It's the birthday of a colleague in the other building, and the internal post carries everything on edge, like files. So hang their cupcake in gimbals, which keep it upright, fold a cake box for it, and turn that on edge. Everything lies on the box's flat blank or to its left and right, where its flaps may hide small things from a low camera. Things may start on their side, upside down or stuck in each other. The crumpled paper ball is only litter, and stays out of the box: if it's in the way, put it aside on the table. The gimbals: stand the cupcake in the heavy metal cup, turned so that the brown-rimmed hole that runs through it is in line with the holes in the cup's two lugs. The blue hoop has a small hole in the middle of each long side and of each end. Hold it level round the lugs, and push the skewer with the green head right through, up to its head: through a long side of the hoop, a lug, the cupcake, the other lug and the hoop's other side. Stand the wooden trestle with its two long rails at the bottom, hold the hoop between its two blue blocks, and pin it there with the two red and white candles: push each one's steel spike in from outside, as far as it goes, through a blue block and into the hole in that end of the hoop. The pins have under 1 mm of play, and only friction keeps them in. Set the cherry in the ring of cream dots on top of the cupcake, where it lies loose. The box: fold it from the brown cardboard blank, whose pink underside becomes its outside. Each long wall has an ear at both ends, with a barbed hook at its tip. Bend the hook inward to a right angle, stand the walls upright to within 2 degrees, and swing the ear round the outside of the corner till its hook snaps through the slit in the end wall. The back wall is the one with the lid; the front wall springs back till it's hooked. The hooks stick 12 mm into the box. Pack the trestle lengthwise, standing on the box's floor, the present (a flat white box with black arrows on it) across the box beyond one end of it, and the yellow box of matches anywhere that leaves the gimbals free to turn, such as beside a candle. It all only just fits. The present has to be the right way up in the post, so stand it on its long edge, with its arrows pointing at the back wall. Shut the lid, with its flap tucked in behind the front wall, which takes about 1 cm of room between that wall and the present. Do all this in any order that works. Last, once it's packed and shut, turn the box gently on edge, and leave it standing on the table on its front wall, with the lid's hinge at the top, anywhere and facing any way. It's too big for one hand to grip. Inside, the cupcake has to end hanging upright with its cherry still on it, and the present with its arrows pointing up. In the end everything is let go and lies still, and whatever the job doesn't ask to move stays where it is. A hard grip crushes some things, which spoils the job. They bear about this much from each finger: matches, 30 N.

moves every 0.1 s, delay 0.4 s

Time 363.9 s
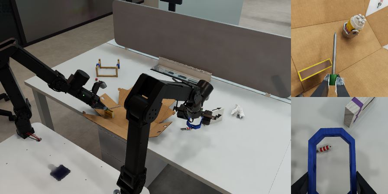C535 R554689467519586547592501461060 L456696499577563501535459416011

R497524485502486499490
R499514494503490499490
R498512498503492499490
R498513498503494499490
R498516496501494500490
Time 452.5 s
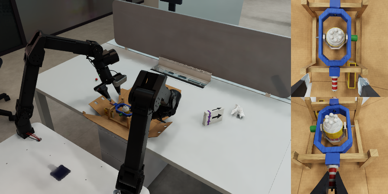C535 R494698488435558549561501579009 L464688511537589472440500420063

L493500504498501497494
L493500503498501497494
L492500504497500497500
L493500504497500497500
L494500503497501497500
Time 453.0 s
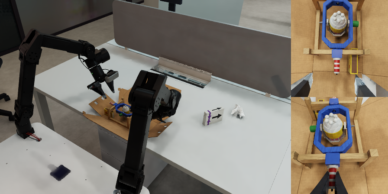C535 R494699488436558549561501579009 L458688517545583466440500420055

L493500503497501497500
L493501502497500498500
L495501500
L497500499
L499500498
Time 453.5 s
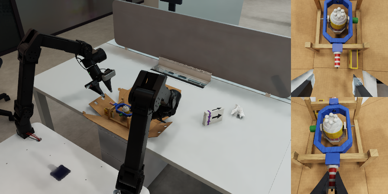C535 R494699488436558549561501579009 L456688519548580464440500420051

L499500499
L499500499
L498500499
L498500499
hold
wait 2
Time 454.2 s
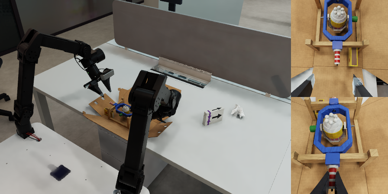C535 R494699488436558549561501579009 L454688520549578462440499420051

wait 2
L506509495500500499475
L510517492500500498475
L514518491500500497487
L513516494
L511513496
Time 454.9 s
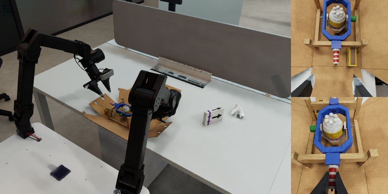C535 R494699488436558549561501579009 L454689519549578462440499420045

L507509498499499499500
L506508498
L506508498
L507508497
L506507497
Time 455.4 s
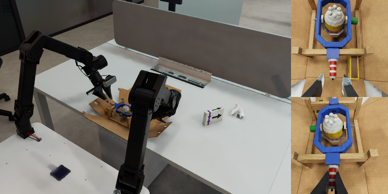C535 R494699488436558549561501579009 L458695516551577461439500420027

L506508497
L505508498
L504506499
L502503501
L501502501501499500474
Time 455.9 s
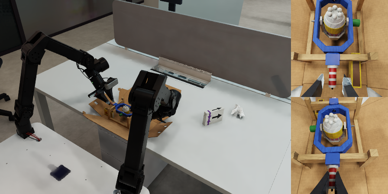C535 R494699488436558549561501579009 L460698514552576461440500420027

L501502501501499500474
L501502501500499500488
L501501501501500500492
L501501501501500500492
L501501501501500500492
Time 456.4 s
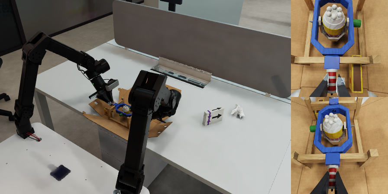C535 R494699488436558549561501579009 L461699513552576461440500420013

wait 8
R499499500 L501501500
R498499501 L502501499
R497499501 L502501498
R496499501 L502501497
R496496501 L502498497
R496492501 L502495497
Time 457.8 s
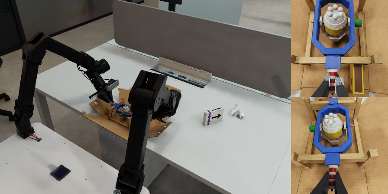C535 R494699488436559549561501579009 L461700514552576461440500420009

R496493500500500500491 L502494497
R496493499501501500491 L502495496500502500492
R496493499 L502494495
R496493499501501501491 L503494495499503499492
R496495500 L503497496
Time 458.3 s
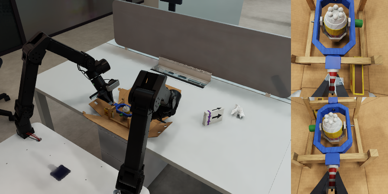C535 R494699488437560549562501578009 L461700513552577462441500419009

R497498501 L502500496
R497499502 L502501497
R496500502 L502502497
R496500502 L502501497
R496499502 L501501497
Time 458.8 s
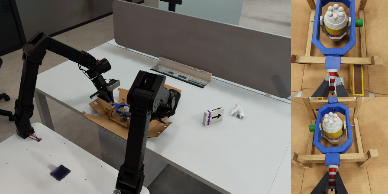C535 R494699487438560550564501577009 L462699513550577462439500421009

R496499502 L501501497
R496498502 L501501497
R496498502 L501500497
R496499502 L501501497
R497499502 L501500497
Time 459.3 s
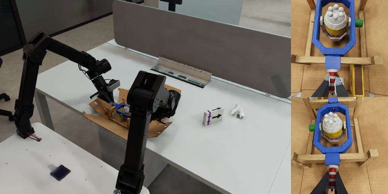C535 R494699487438560551564501577009 L462700513551577461439500421009

R497498502 L501500497
R496498502 L501501497
R496498502 L501500497
R497499502 L501500497
R497498502 L501500497
R497498502 L501500497
R497498502 L501500497
R497499502 L501500497
R498499502501499500514 L501500498499500499514
R498499501 L501500498499500500505
R500500500500500500514 L500499499500500500514
R507503497498503499500 L498497502500499500509
R508503497498503498500 L498497503500499500506
R507504497497502498500 L498497503
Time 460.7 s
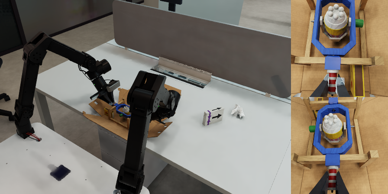C535 R493698487437559551563501578016 L462700513551577461439501421015

R519487490497503499500 L490478510498498500500
R530470483496504500500 L482459517496497501500
R535476486493509504500 L486465522491492502500
R531492492489512508500 L492483521486488504500
R529506496485514510500 L496499519483485507500
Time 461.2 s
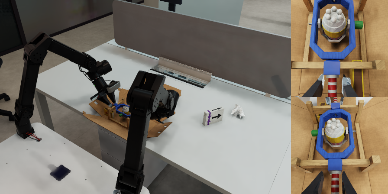C535 R492697488436557551563501578025 L462700512551577461438500421025

R529508498485515511500 L498501520483484507500
R529507499485516511500 L500499521483484506500
R529506500485516512500 L500499521483483505500
R529506500485516512500 L500499521483483505500
R530507499485517512500 L500499522483483506500
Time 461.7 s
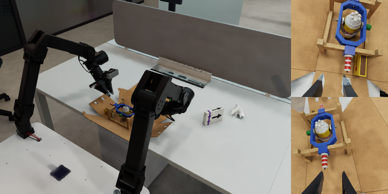C535 R506690486437555555572516567025 L459692524553574458452485413025

R529507499485517512500 L500499522482484506500
R529506499485516512500 L500499521482483506500
R529506499485516512500 L500499521482483505500
R529507499485516512500 L500498521483483505500
R528507499486515511500 L500498520484485505500
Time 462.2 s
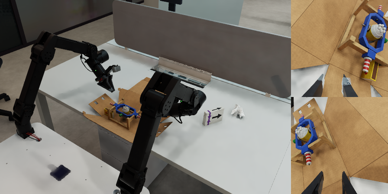C535 R518691489439553560580541545025 L461694535557569455478461411025

R524506498487513509500 L500497517486487505500
R520505497489511507500 L500497513488489503500
R513504495492508504500 L499496507492493502500
R512505495492507503500 L498496507493494501500
R513505496493506503500 L499496507493494501500
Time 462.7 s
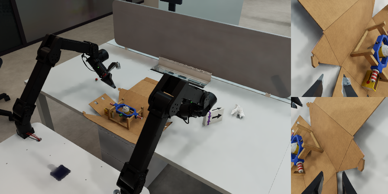C535 R529693491443552564577562519025 L462696545562564455504440420025

R515505496493507503500 L499496508493494501500
R514506494492507503500 L498496508494494502500
R513505495493506503500 L498496507494494501500
R513505495493506502500 L498496507494494501500
R511505494493505501500 L499496506495496501500
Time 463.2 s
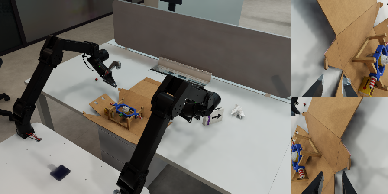C535 R534693492445552565572569506025 L462696549564562455514432428025

R508505494495503500500 L499495504497497500500
R507505494495502499500 L498495500497498500500
R506505493495502499500 L498496500
R506505493496502499500 L498495501
R506505493496502498500 L498495501
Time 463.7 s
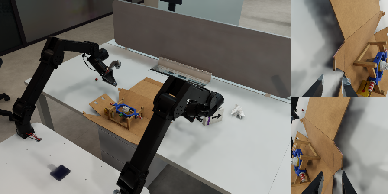C535 R537693493446552566569573499025 L462697552566561456521429433025

R505505495497502498500 L499495501
R502503497 L499496500
R502500498 L499498500
R502498499
R501498500
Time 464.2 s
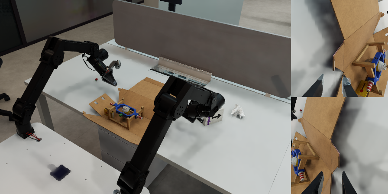C535 R538694492446553566568573497025 L462696552566560455522428434025

hold
hold
hold
hold
R496505506 L505504498
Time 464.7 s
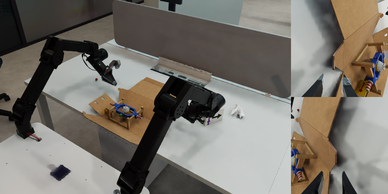C535 R539695491448555565569572495025 L462696553566560455522427435025

R493510511500500501500 L510508496501501500500
R490513514 L515510495
R490516515499499502500 L516512494
R494512509 L509512497
R498507503 L503509500
R501502501500500500474 L500506502500499501475
R502502501500500500474 L500506502500500501475
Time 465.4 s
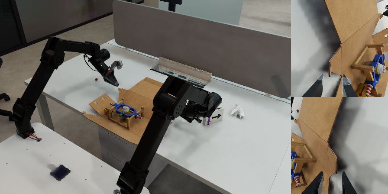C535 R536697495447554566569572496025 L465697551567560455521428434025

R501503500500500500487 L500506501501500501488
R500502501 L500505500
L500504501
L500503500
L500503500
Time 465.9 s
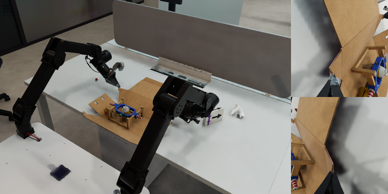C535 R535699496447555565568573495002 L467698550567560455521427434000

L500503500
R498498499500504493498 L499500498507496504500
R497495497499508485498 L498497496514492506500
R498492498499511480498 L499492496518489506500
R500490501500511478498 L503487500520488504500
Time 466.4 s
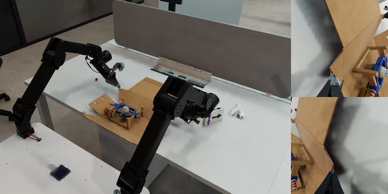C535 R535699496447555565568573495002 L467699551567560456521428434000

R499492500500512479498 L502488503520487503500
R499492500500513479498 L501488502519487503500
R499492499501513480498 L501488501519486502500
R499492499502514481498 L501488501519486502500
R498492499502514481498 L501489500518485502500
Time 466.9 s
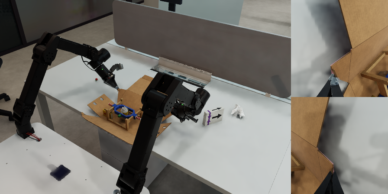C535 R533698494466565568580558485002 L465699547563573475535444425000

R498492498501515481498 L501488500518484501500
R497493497502516482498 L500489500518484500500
R497493497502516483498 L500488500518484500500
R497493497503517484498 L500488500517483499500
R497494496503517484498 L499488500517482499500
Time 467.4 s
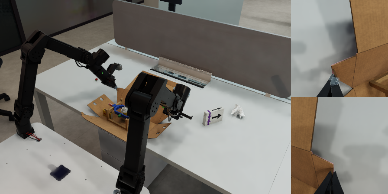C535 R530696493505570571589529466002 L463697545557581513555474421000

R496494495503517485498 L499489500516481498500
R496494494503517485498 L498489500516481498500
R498495496503512491498 L499490502511487497500
R499496496503512491498 L499490502510488497500
R498497496504515490498 L499492500511485497500
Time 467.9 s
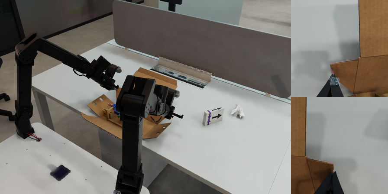C535 R528694491540563566583506445002 L462695542546575547573497432000

R499497496504513491498 L498494500510487497500
R499497495505514492498 L497495500510486497500
R498497494506517491498 L496494500512483497500
R499497494505514493498 L496494501510486497500
R500498496504508497498 L498494503506493497500
